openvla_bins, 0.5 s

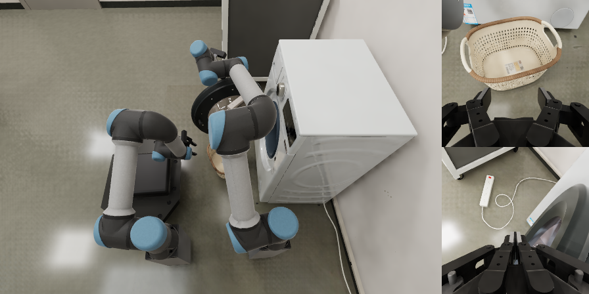R 9 -392 1217, 39 16 91, 80 44 -42, 1. L -173 16 1440, 69 34 64, 7 85 -52, 64. Camera 1503, -1 -53 -85

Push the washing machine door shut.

127 149 116 125 134 132 1 128 128 128 128 128 128 192
